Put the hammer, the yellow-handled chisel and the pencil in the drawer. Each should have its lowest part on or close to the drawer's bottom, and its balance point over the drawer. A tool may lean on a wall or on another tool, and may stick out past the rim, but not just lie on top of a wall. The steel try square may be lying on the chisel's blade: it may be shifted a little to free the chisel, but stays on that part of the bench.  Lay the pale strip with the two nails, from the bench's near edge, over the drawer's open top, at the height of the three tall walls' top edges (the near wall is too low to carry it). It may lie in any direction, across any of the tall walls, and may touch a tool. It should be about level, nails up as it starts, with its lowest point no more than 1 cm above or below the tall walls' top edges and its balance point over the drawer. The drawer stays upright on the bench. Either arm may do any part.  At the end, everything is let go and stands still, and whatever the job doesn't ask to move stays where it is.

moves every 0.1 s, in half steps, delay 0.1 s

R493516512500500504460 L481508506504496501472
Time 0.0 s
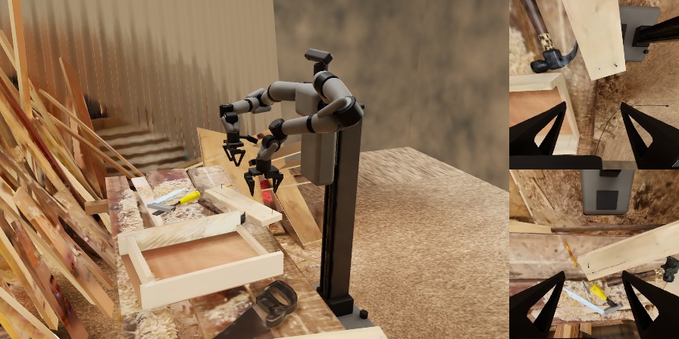C520 R477681757502600495535495406089e512625836 L508682673500600499593500536089e576595641

R487532523500502506460 L459514508509494505472
R482558542501502509460e519492518 L428528516514488509484
R479572552500502513475e527500520 L413540521517484511500
R477570556501502513491 L400548534524484511500e438574507
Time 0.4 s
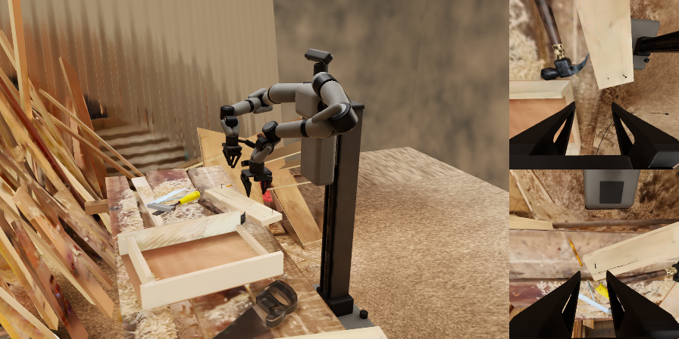C520 R472687763495600494534497406035e515625838 L499686676496600506591501541060e571601641

R486568548501502509500 L400550535526482512500e439576514
R496556535500500504500 L408540530522484510500
R492540527500502504500 L421532529518488509500
R498520510 L445524522512492507500
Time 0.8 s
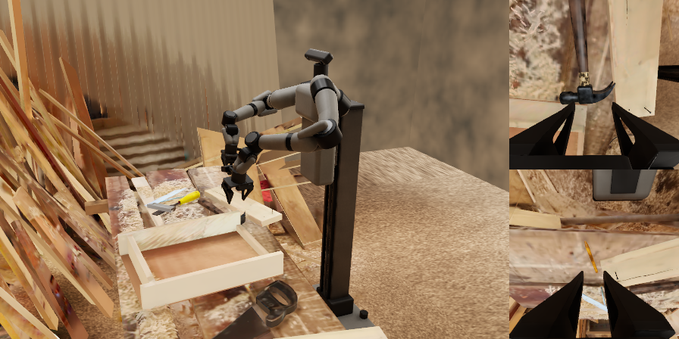C520 R469699772487599496534501406030e520628840 L480694681488597520586500552060e561615643

R499508502 L458518514509494505500
R503504499e506516496 L476508506505496504500
Re506516496 L488502498
R501504498 L497498497
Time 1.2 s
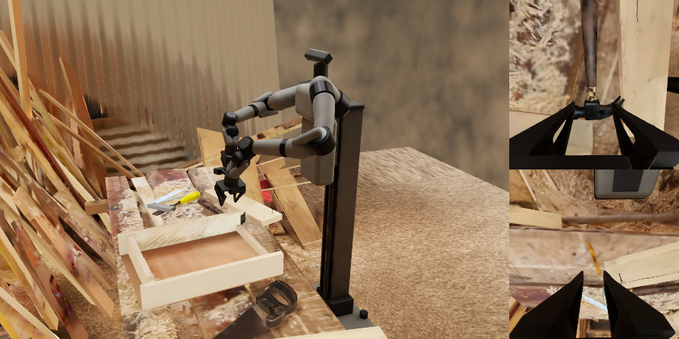C520 R468700773486599496534501406030e522630840 L474697684485596525584499554060e557621645

R501504498 L495498496
L496498494
L497498497
hold
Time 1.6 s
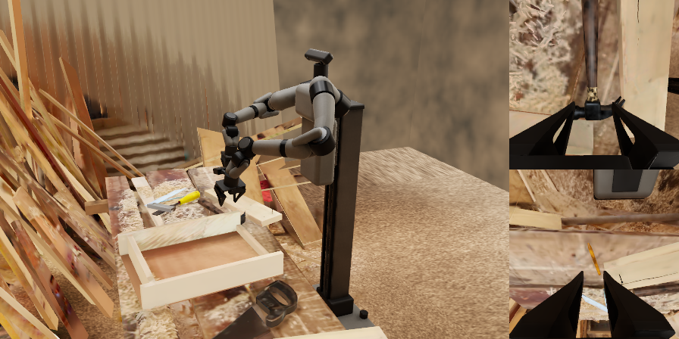C520 R468700773486599496534501406030e522631840 L473697684485596525584499555060e557621645

hold
hold
R497512501 L494522504500496500500
R496524500 L490544509500492500500
R497532497 L491566520
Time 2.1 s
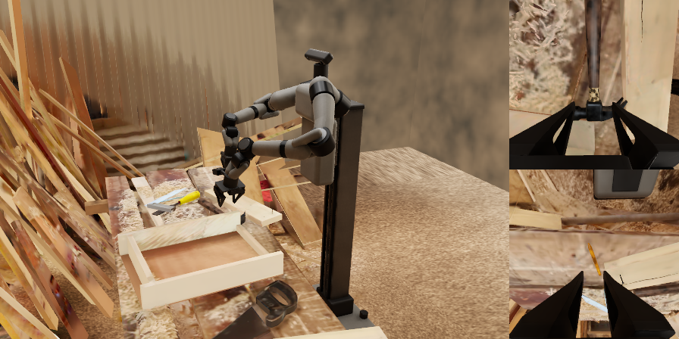C520 R468702773486599496533501406030e522632840 L472699684483595525583500556060e556623646

R496530494 L489574524
R494528493 L491560518
R494528493 L494544517
R495528492 L495520509
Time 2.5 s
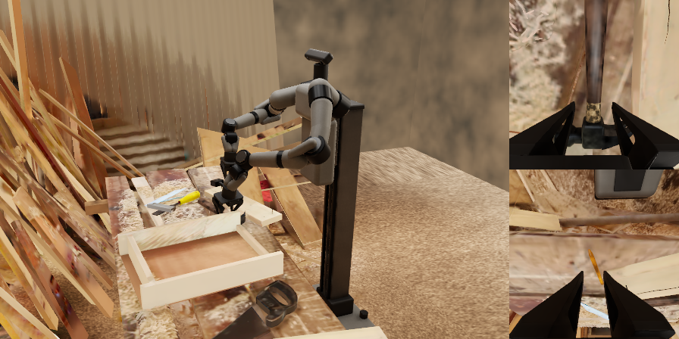C520 R467708773487599497533501406030e523638837 L471711687484595525581499558060e553631650

R494528493 L495508502
R496524494
R498518495
R498508495
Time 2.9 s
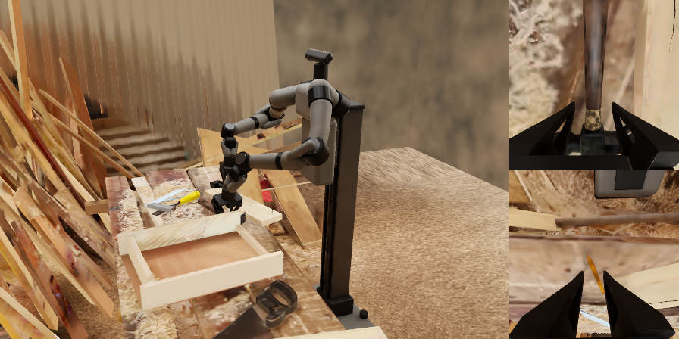C520 R466714773486599497533501406030e524642835 L470713688484595525581499558060e553632651

R500502496e502512494
Re504508495
hold
hold
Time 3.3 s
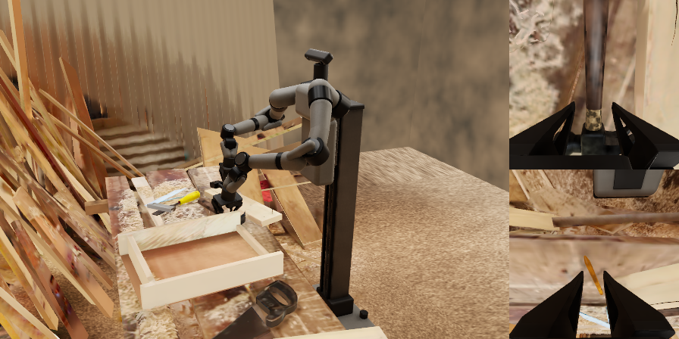C520 R466714772487599496534500406030e524644834 L470713688483595525582499558060e553632651

R499500502500500500470 L500500500500500500460
R500500500500500500470 L501500498500500500460
R500502500500500500484 L501500498500500500460
R502502501500500500495 L501500498500500500472
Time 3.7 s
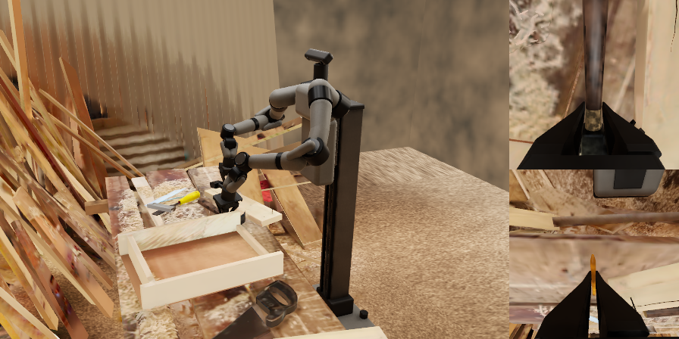C520 R466714772486599496533500406006e524644834 L470713688483595525582499558028e553632651

R502502501500500500495 L500500500500500500472
R500500500500500500495 L500498500500500500472
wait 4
R500478500 L497478508
R500456500 L495456513
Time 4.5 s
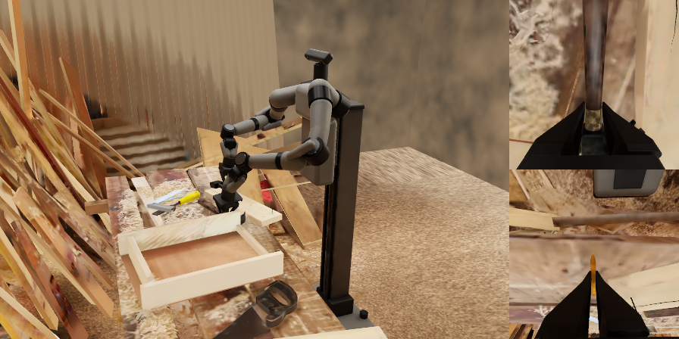C520 R466714772487599495533500406006e524642835 L470713688484596525581499558028e552631651

R498426489500502500495 L487418525
R497410480500504500495 L471384532
R496416452496510500495 L464368534502502507490
R498434431493516502495 L467376526502498507490
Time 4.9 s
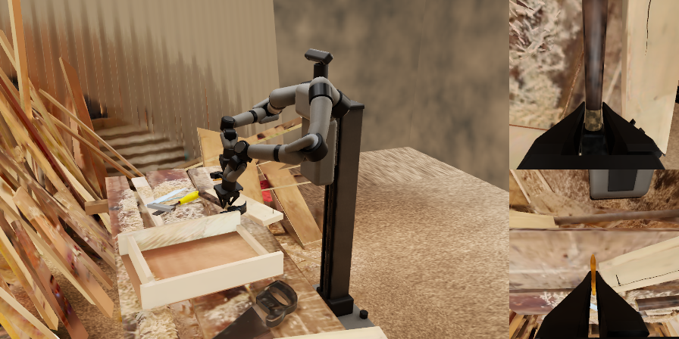C520 R466701768488599495530499405006e521637836 L470701692486596524581498559028e551627650

R510454399488522498495 L481412493501492503490
R510460374484526496495 L488438470501486503490
R508460362482528496495 L497466427501476503490
R503454360484528498495e461538432 L502482396499468502490
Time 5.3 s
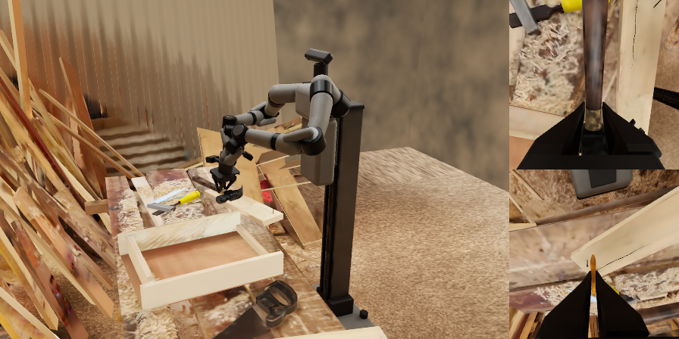C520 R468693749489599491513492401006e516641830 L467686689483596523576498564028e550622648

R503456360483528500495e458526429 L507496371497462501490
R496454366485526501495 L511498366500458500490
R497458371485528499495 L510498363499458502490
R507460364482528496495e470528403 L509496360499458502490
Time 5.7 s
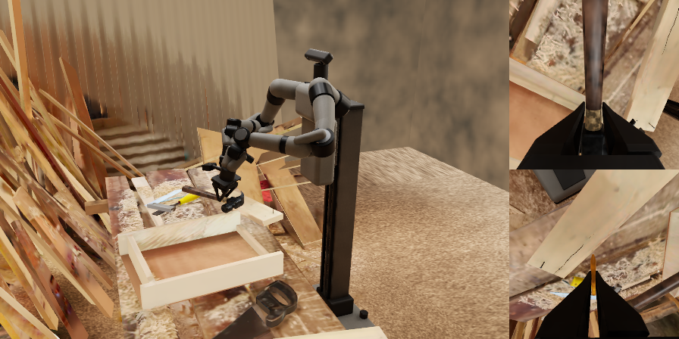C520 R469686723487598483493482402006e510649815 L469686665477596518557498582028e558622644

R508460362482528496495e465510404 L509498365500458500490
R499458365483528500495 L509496365499458502490
R503458365483528500495 L507492366499460502490
R514464363484528496495e475490388 L507492364499460502490e495486496
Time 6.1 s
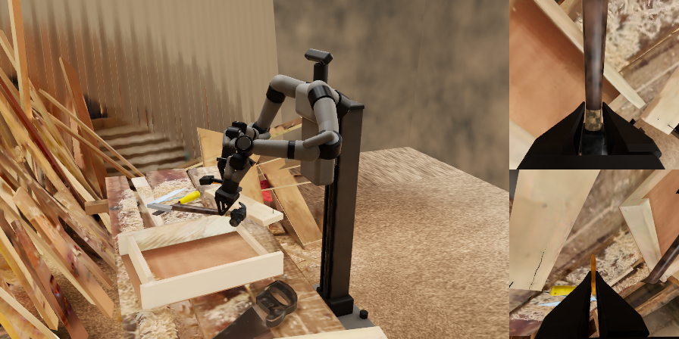C520 R470680697485596475472472408006e505653795 L472688638474596510530498595028e562623642

R518470364485528494495e473474388 L504490369499460504490
R510468363485526501495 L495480370498460506490
R519476362484526498495 L485492401497472508490
R532484361484524496495 L481508429497480508490
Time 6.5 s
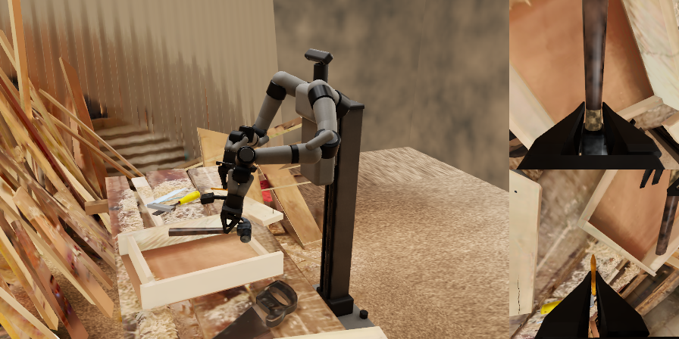C520 R473677671482594470453465419006e503651772 L476691611475597501502499600028e560623643

R535492364484522496495e516464380 L481540470502490507490
R537496365484522496495e524456383 L483560489502496505490
R529510393490518498495 L485566499
R525520415490512498495 L489566500
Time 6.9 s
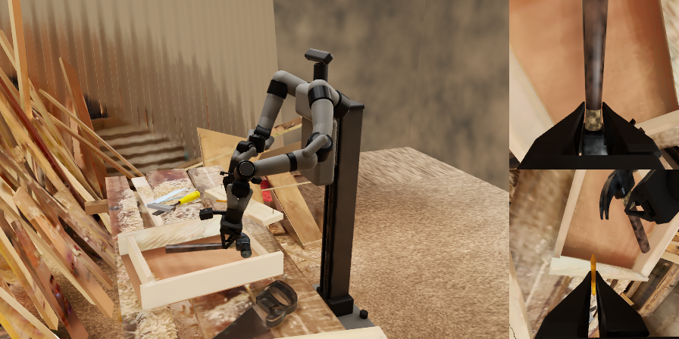C520 R478679645479591466440460431006e508647750 L475703604473596500494499600028e555627646

R517554455494506498495 L485544499
R509578480 L485524494
R504592495 L483500494498500506490
R504594500 L487496500
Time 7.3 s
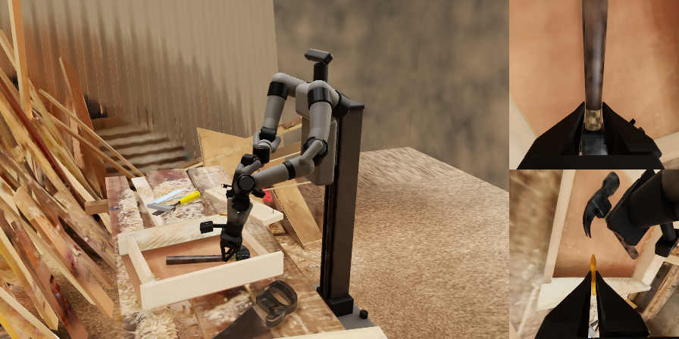C520 R481690637477590463437458435006e514646741 L475713604472596500495499600028e552632649

R503578497 L491496501
R503574497 L491496501
R503558499 L491496501
R503542499 L491496501
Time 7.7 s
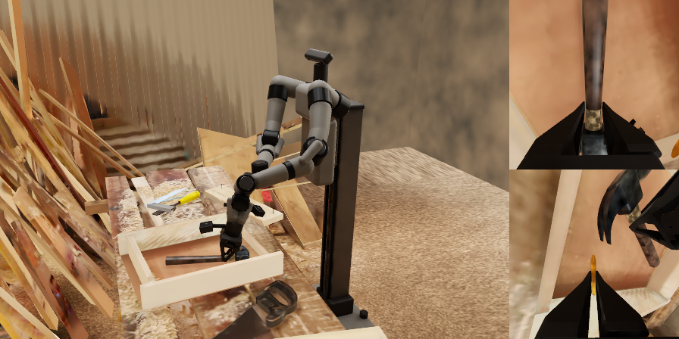C520 R481706637478591464437458435006e517648740 L475713604472596499494499600028e552632649

R502514494 L494496500
R502500494 L496496500
L496496500
hold
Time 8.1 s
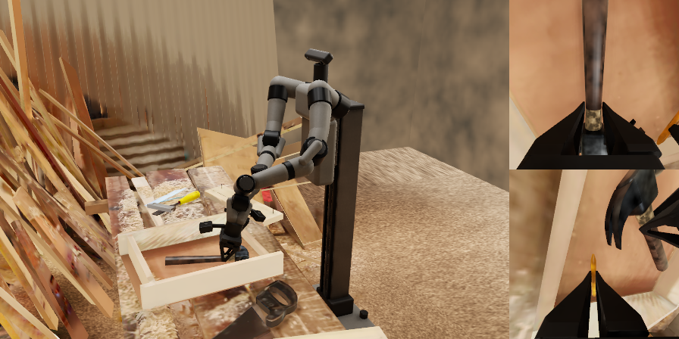C520 R481710637478590463437458435006e518648739 L474713604472596499494499600028e552632649

hold
hold
R498498499500502500520 L498496499500502500526
R498496499500502500520 L498494499500502500526
R501474503500502500517 L500494500500500500524
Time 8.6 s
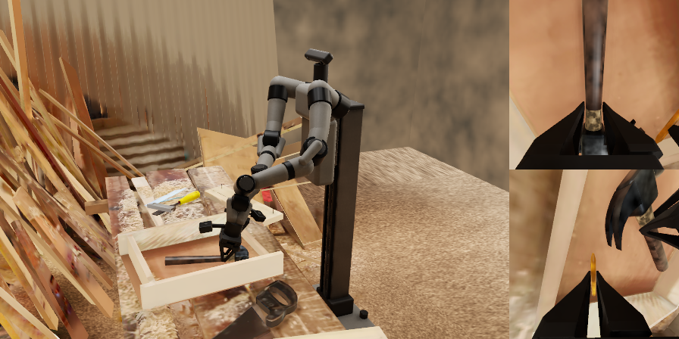C520 R481710636478590463437458435015e518648739 L474712604471596499495499600038e552632649

R502454507 L506500502501500498506
R505418508 L512484502
R503400516 L516464502
R501410532502496501500 L520430497
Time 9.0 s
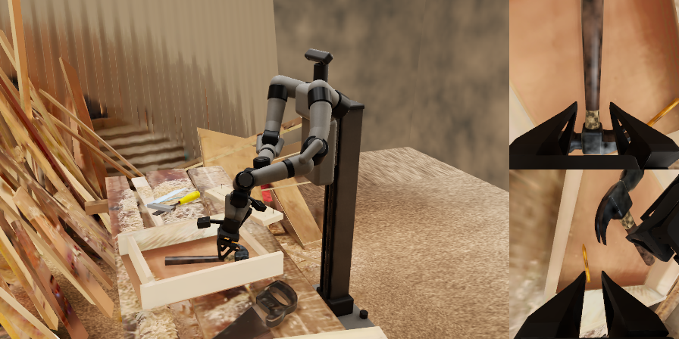C520 R482697637478590463436458436024e516649742 L472708604469595499496499600053e553630648

R500426547504494501500 L525410496
R494464581508490501500 L518406504497504497500
R494488602511486500500 L511416517495510496500
R487504627513482499500 L504456546490520492500
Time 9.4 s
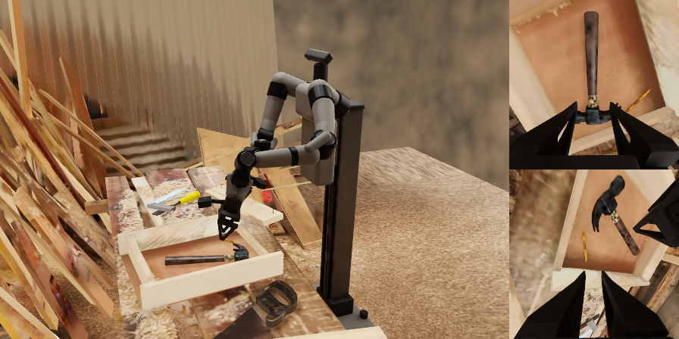C520 R482682647479590462440458432024e509649753 L473689605469595498498501600053e558623643

R487508640513480499500e448492634 L498480570488530491500
R482506647515482499500e448474641 L484498601483542489500
R478504647516482502500 L480506612474550488500
R485502646515480501500 L472502616472554490500
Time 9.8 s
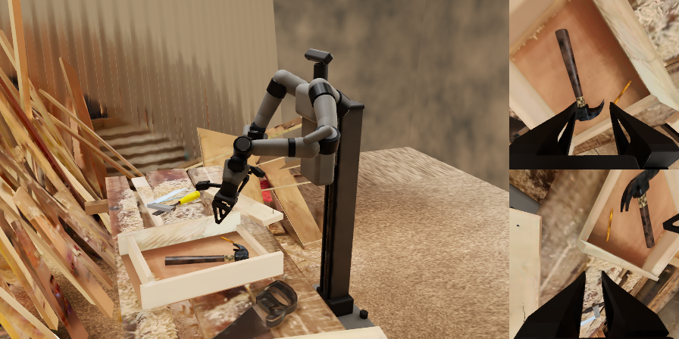C520 R481681672485593466450463422024e501648777 L470685622473596496523511597053e560619642

R485502646513480499500 L465494617473554492500
R486504646515480499500e488428636 L463492618473556492500
R485502646515482499500e493408634 L462494625475556493500
R482496647515480501500 L462494625475556493500
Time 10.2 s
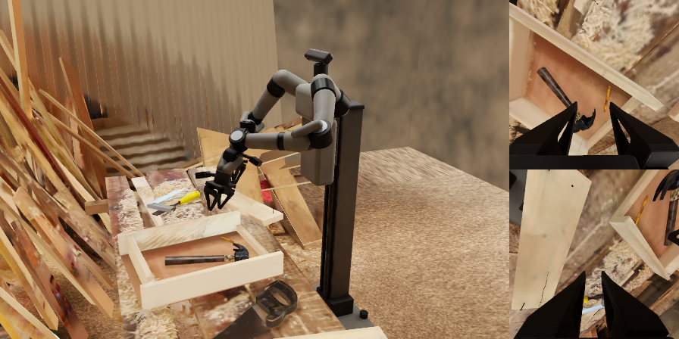C520 R478681699490595472462470412024e499639803 L463685646475596486559526576053e553614645

R483494645513482500500 L461492624475556493500
R486498646513482500500 L458494625474556490500
R491500646513482499500e539372591 L459494621474554490500
R489500645513482499500e543362574 L461498622473554492500
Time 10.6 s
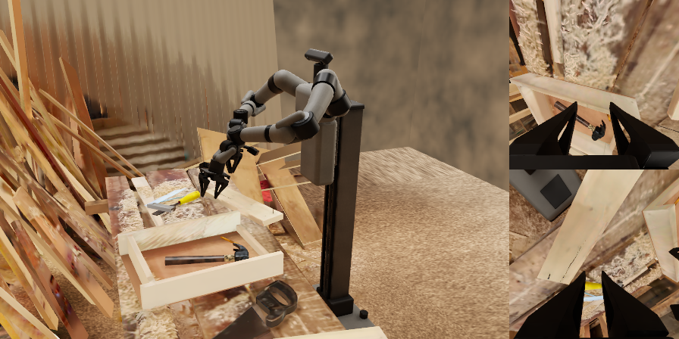C520 R475679726493597477477476406024e503620825 L456684671473594480585533540053e541608653

R485492646515482499500 L461502624475554493500
R483490645515482499500 L465512624476552491500
R480492646515484501500 L465516624475550493500
R483492645513484500500 L465522624477546494500
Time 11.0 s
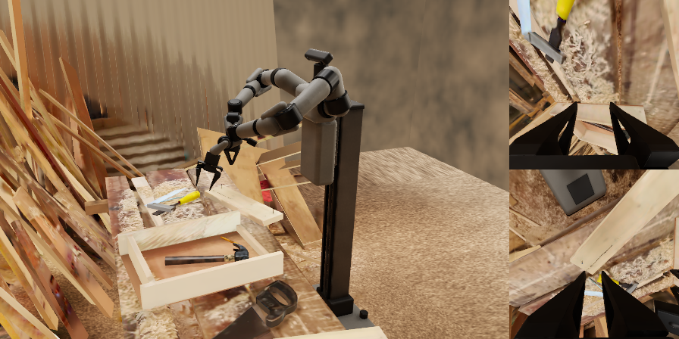C520 R474678752497599484492484402024e512597836 L448685696469591474595532499053e528604667

R485492646513484500500 L467528624477546492500
R480490646514484503500 L471534619479542492500
R483490645515482501500 L472538616481540493500
R483490639513482500500 L479536599483532494500
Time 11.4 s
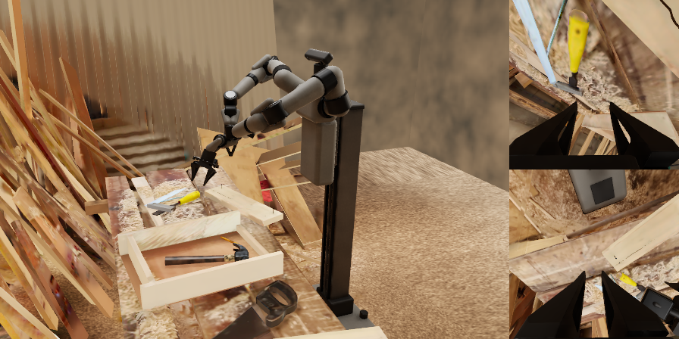C520 R472677780500600491506491401024e521583838 L440689720463588472590526465053e519606684

R484490635513484500500 L488538583486528493500
R491492616511486500500 L493530559491520495500
R494494598509488499500 L494522538492512497500
R496496569506492500500 L501516515494504498500
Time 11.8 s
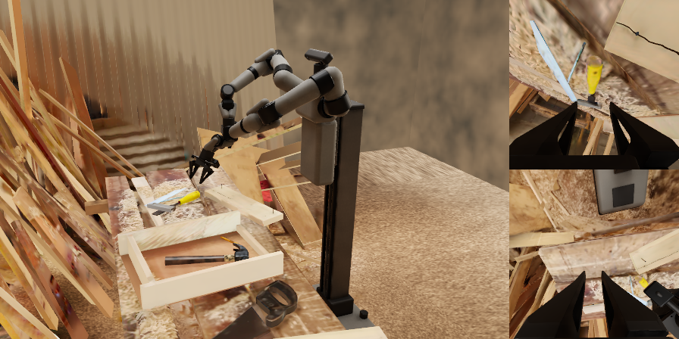C520 R469676804500600497518497402024e525576838 L435694736459587472582521446053e515609697

R496496552504496501500 L505514498
R501496526 L505510491
R501498515 L506510489
R502500505 L506510489
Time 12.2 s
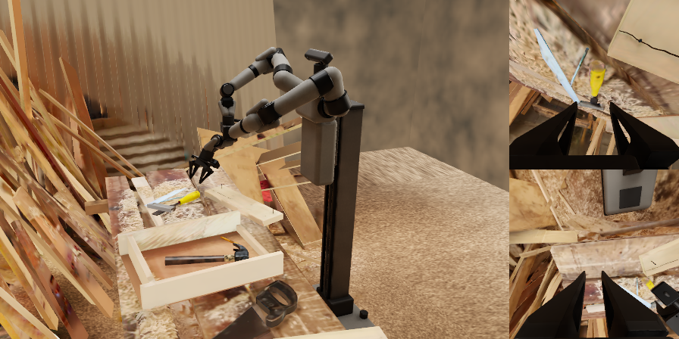C520 R468675812499600499522499402024e526575837 L435694738459587472581520445053e515610700

R502500505 L506510489
R500500504 L505508493
R502500505 L502504494
R500500504 L501502496
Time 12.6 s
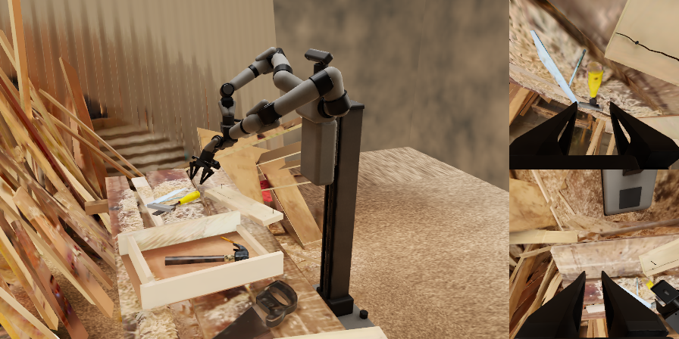C520 R468675812500600499522499402024e526575837 L436695738460587471581519445053e515610700

hold
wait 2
L492518488
L484536479500502500500
L484542481
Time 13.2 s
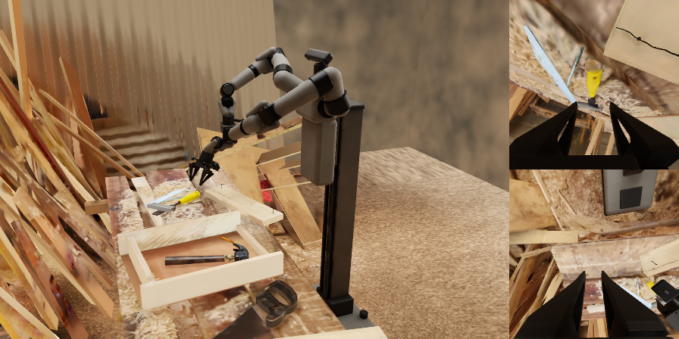C520 R468675812500600499521499402024e526574837 L435698735460587470582518445053e515611700

L483536494
L483528505
L485526507
L485526505
